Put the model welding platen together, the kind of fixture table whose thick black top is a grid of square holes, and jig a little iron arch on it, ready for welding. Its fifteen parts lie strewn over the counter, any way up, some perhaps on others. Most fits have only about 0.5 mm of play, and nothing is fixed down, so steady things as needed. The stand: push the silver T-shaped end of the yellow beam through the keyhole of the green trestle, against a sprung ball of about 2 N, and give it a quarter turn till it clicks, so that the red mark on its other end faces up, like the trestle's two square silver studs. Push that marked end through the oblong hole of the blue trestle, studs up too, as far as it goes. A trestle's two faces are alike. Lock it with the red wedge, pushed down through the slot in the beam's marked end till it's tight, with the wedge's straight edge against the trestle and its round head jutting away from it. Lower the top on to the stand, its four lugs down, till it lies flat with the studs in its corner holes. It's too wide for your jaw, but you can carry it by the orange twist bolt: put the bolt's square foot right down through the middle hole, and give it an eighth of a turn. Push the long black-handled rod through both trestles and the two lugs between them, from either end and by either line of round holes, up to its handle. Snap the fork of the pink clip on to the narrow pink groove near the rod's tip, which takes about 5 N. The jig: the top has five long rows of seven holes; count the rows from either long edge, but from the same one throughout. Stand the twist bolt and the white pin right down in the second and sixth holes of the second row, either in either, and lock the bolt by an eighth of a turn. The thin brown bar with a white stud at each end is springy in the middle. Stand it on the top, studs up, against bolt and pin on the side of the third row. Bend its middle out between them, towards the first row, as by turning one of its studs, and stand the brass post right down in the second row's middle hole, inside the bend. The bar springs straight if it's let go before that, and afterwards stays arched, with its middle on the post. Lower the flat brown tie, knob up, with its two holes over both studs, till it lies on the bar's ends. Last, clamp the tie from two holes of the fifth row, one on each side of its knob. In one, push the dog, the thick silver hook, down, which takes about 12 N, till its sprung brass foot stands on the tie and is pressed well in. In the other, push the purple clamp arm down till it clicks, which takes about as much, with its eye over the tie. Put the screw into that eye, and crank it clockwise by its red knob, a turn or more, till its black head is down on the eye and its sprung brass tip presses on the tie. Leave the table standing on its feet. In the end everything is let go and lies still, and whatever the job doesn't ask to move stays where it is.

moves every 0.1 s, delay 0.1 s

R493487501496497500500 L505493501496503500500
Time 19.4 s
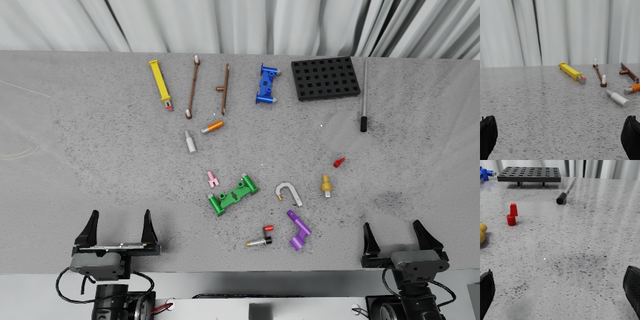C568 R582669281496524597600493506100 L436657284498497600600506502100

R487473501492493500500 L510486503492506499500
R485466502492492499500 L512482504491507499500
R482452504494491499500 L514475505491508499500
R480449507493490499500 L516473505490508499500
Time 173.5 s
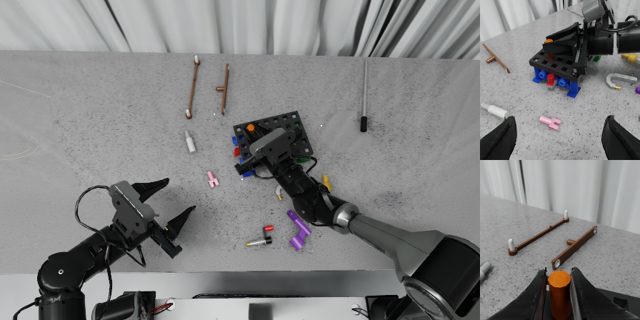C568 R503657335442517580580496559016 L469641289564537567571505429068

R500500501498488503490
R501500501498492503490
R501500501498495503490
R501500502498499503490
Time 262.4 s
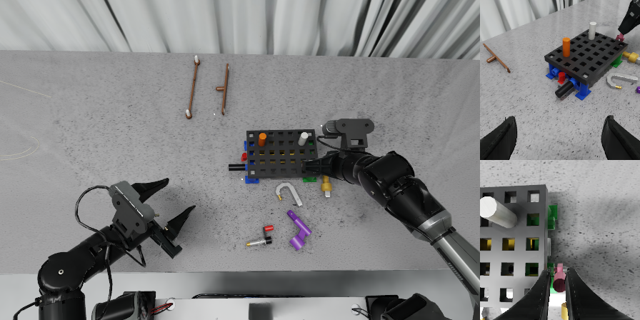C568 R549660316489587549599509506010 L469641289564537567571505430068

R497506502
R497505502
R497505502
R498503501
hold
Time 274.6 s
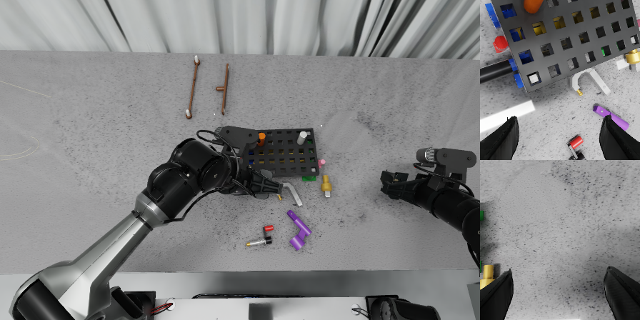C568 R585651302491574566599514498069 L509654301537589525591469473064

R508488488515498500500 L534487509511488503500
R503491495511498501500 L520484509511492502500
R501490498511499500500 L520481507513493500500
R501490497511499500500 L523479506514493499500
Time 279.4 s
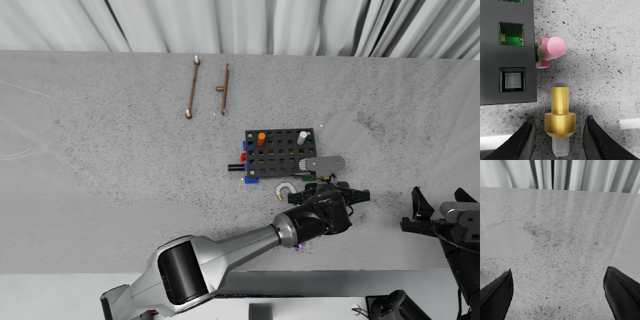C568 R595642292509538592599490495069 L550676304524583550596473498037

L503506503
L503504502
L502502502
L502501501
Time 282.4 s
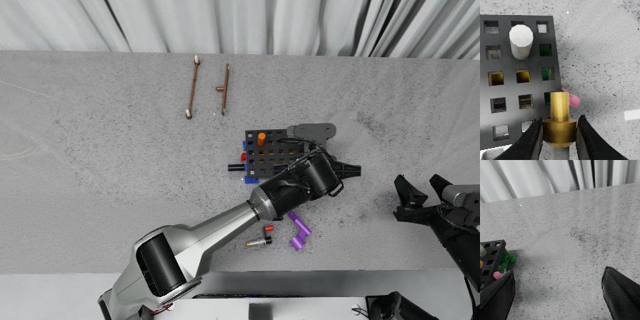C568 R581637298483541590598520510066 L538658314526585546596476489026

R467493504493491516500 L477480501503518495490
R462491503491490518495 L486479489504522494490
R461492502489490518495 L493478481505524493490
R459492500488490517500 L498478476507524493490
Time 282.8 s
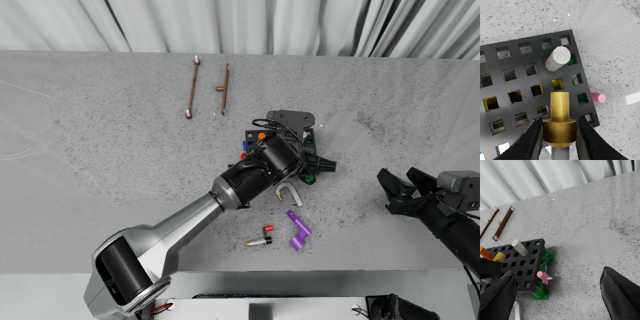C568 R570634300465543583590540517062 L529652314537583542592475469026

R459493498487490516500 L498478475508524492490
R458493495486490515500 L498479475509523491490
R458493493486490514500 L498479475510523490490
R457493491485490513494 L496480476512521489490
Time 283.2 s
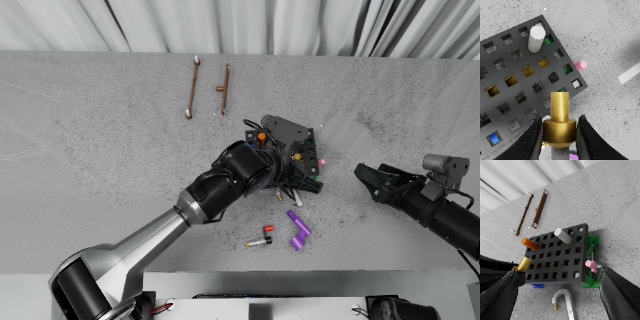C568 R556632300447546571578560519062 L525646305551578536579475443026

R456493489485490512494 L496480477513520489490
R456493486484490511495 L496481478514518489490
R457494484484491510500 L495482480515517488490
R471494486489494507500 L500486487511511490490
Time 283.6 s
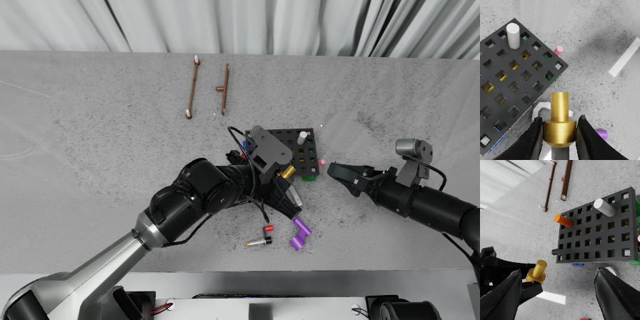C568 R541631299433550554566574513054 L519641297564569534561481423026

R473494485490494505500 L500488490511509490490
R473494484490494505500 L499489491510507490490
R473494483490493504500 L499490491510507490490
R477495483492494503500 L500491494509505491490
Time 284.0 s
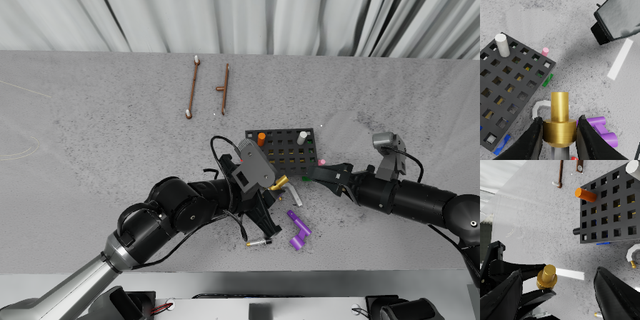C568 R531630296426552543559580506054 L515638292571561534550490414026

R482495484494495502500 L502493497507503491490
R486494485495496502500 L503494499505501492490
R489494486497497501500 L503495500503500492490
R491494488498497501500 L504496502502499493490
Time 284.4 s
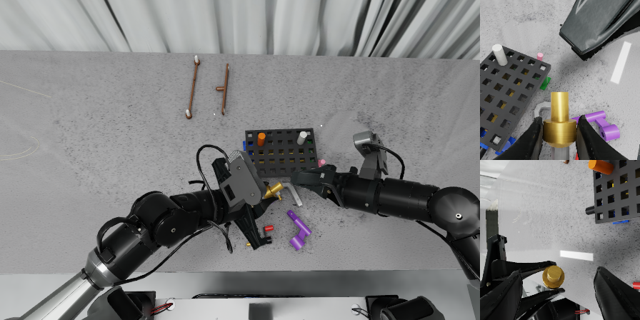C568 R525630293423553535557582501054 L512637289575556535544498410026

R493494489499497500500 L505496503501499493490
R496495491 L507497504500498493490
R496495490501498500495 L507497504500498493490
R496495489500498500495 L506498504500498493490
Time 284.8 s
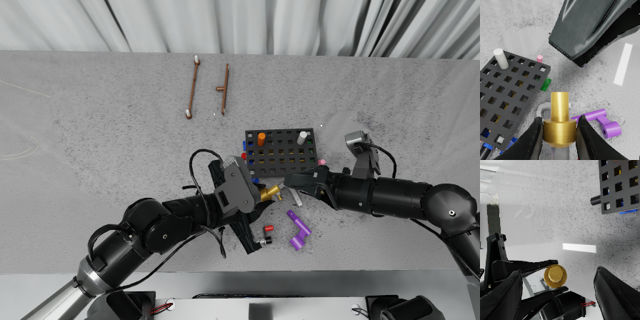C568 R523630292422553531556583498052 L511636288577553536542501409026

R495494489500498500500 L505498504500498493490
R497494491 L507498505499498493490
R500494492 L508498507497497494490
R502494493503499500500 L509498507496497494490
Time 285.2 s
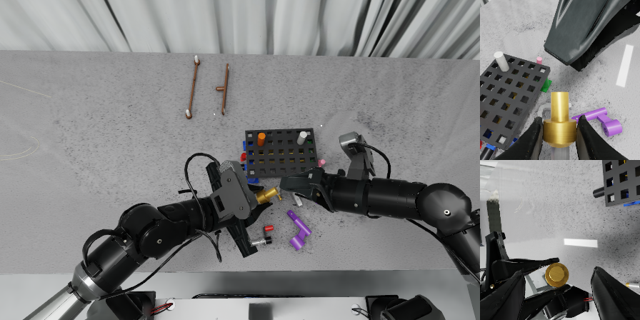C568 R521630291421554529555583496050 L510636287578551536540504408026

R502494494504499500500 L509499507496497494490
R502494494504499500500 L509499507496497494490
R502494494504499500500 L508500506496497495490
R502495494503499500500 L506501505497498497490
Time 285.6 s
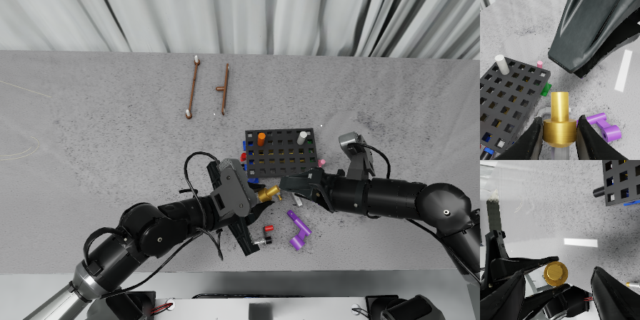C568 R521630291421554529555583497050 L511636288579549537542501409026

R502496495503499500500 L504501502
R502498497
R501500498
hold
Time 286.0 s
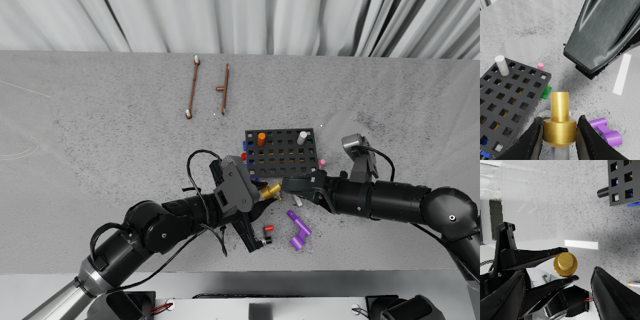C568 R521628290420552530555583500050 L512636289579549537543499410026

R500502500
hold
hold
hold
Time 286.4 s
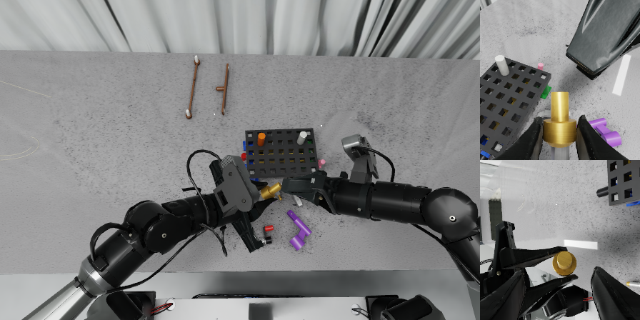C568 R521628289421553530555583500050 L512636289579549537543498410026

R495505502500500499486
R491509503500500499486
R490511506500501499493
R490510509
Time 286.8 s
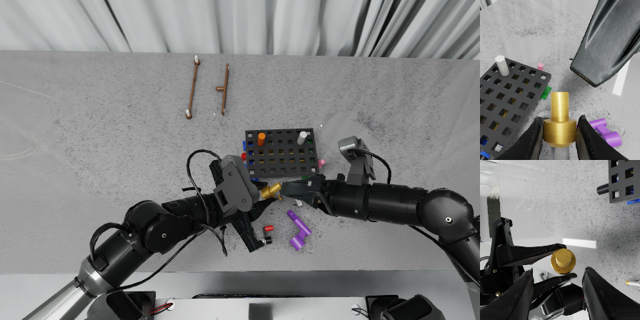C568 R519630288420553528556583501036 L512636289579549537543498410026

R491509510
R492507509
R494506508
R494506508
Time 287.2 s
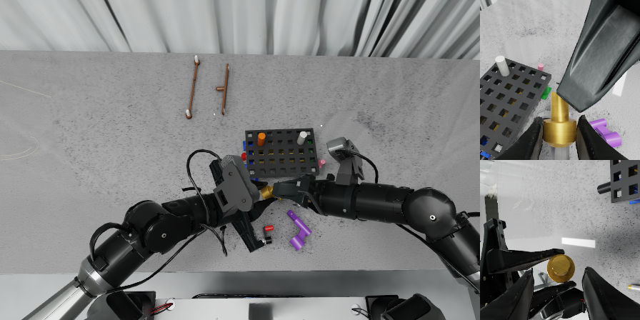C568 R517632290421554529556583501036 L512636289579549537543498410026

R493505508
R494504508
R496503507
R498501506
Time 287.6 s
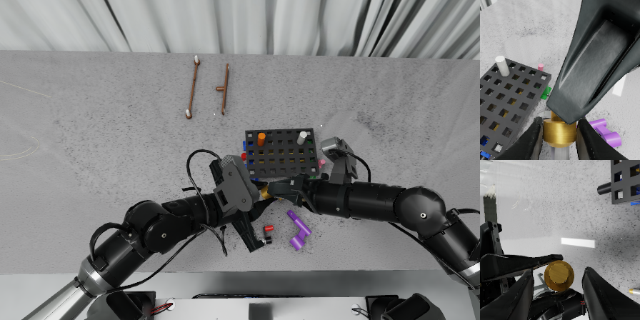C568 R515634290421554529557582500036 L512636289579549537543498410026

R499500505501501500464
R499500505501501500464
R499500505501501500480
R500500505501501500488
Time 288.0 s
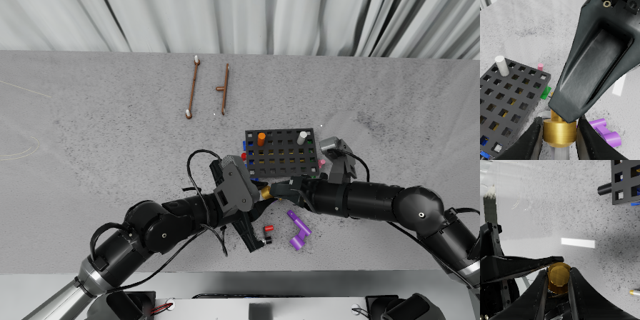C568 R515634291421554529557582501014 L512636289579549537543498410026

R500500504501501500488
R500500504501501500488
R500500504
R500500503
R500500503
R501500503
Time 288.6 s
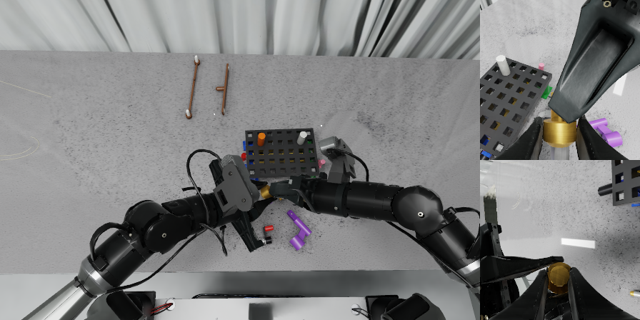C568 R514634291421554529557582501014 L512636289579549538544499410026

R501500502
R501500502
R501500502
R501500502
R501500502
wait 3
L500500499500500500514
L500500499500500500514
L500500499500500500511
R500498497
R500498497
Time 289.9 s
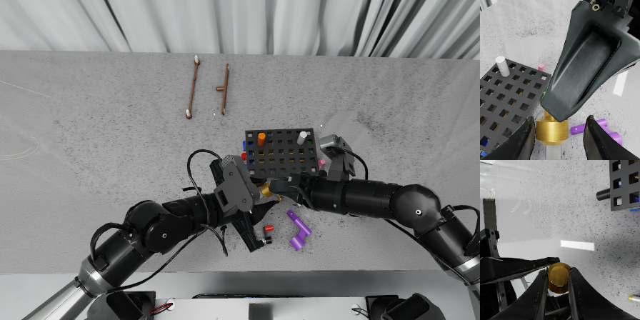C568 R515635292421554530557582501014 L512636289579549537544499410038

R500498497
R500498497
R500498497 L491496496
R500498497 L484491492
R500498497 L477492494499499501500
R499498497 L473497499497496502500
R509498498505499499490 L471507514495490504507
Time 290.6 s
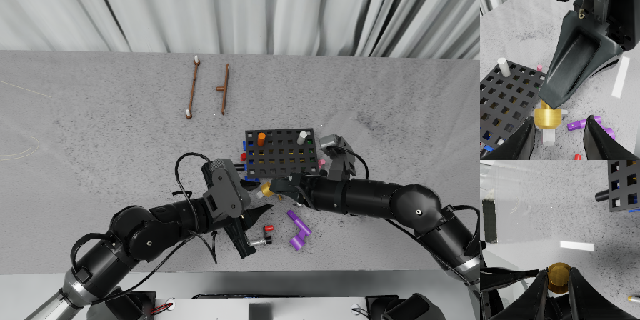C568 R515635293422554530557582500014 L507632286579548538544498410038

R519497500512499497490 L471513525493486506507
R527498502517499495490 L470520534492482507511
R528499501520498494490 L470523538491480507507
R521500500516498495490 L476523531492484506500
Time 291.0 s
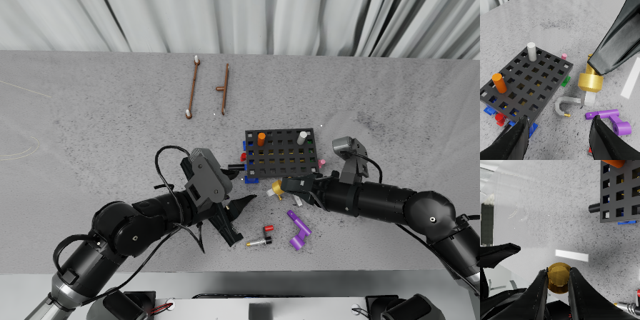C568 R523634293424553539561579512014 L498634294570553547558495419051

R521500500515498494490 L475523531493484506507
R522500501516499494490 L472523533493483506507
R518500500514499495490 L475520529494485505500
R520502499515499493490 L473522531494483506500
